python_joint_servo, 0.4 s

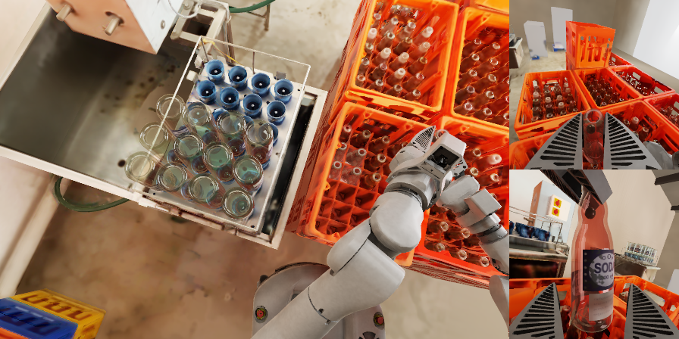R joints -42 -12 3 -65 -2 24 38, 697 -148 923, 83 56 -4, 55 -79 25, 109. L joints 20 8 25 -107 -35 66 4, 679 -117 1053, 66 -59 -45, -61 -78 12, 33. Base. Camera 442 270 1639, 24 2 -97, 5 -100 -1
right.servo_j([-0.735, -0.206, 0.056, -1.131, -0.030, 0.413, 0.665])
right.gripper.move(0.109)
left.servo_j([0.356, 0.141, 0.438, -1.862, -0.618, 1.151, 0.067])
left.gripper.move(0.033)
base.move(0.000, 0.000, 0.000)

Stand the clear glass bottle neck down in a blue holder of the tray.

right.servo_j([-0.734, -0.206, 0.055, -1.131, -0.031, 0.413, 0.664])
right.gripper.move(0.069)
left.servo_j([0.356, 0.141, 0.438, -1.863, -0.619, 1.151, 0.067])
left.gripper.move(0.000)
base.move(0.000, 0.000, -0.001)
